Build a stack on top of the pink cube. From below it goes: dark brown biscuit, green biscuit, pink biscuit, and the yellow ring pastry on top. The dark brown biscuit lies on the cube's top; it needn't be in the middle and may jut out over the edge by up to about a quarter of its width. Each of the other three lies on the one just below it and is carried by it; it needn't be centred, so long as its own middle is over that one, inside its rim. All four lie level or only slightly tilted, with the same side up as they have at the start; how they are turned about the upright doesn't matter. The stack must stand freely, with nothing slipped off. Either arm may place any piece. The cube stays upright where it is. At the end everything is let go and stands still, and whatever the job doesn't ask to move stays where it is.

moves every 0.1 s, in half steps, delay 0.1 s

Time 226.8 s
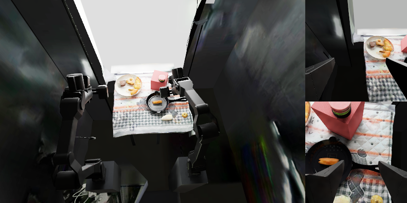C558 R537716398490586550598499521058 L426673379496563577600498507086

R568550401
R567552404502504499500
R558554419
R550554431
R529540457
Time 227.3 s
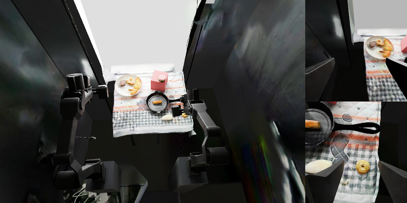C558 R552728376491586551598499519058 L426673379496563577600498507086

R516530475
R504514492
R503506498
hold
hold
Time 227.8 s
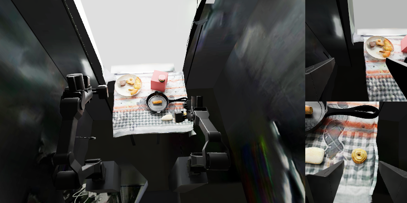C558 R554732373491586551598499519058 L426673379496563577600498507086

hold
R498508504
R497518510
R495534517
R494542522
R496536521
R498526517
